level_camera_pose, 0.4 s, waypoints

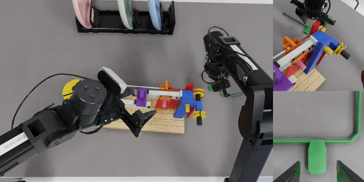R 331 809 412, 29 95 6, 22 0 -98, 37. L 38 583 238, 78 48 40, 58 -31 -76, 85. Camera 853, 4 91 42, 100 -4 0
R583702353529595506522500402037 L509646310578548540558469424085

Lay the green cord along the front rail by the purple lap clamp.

R585710354529595507522500403037 L509646309578548540558469424086
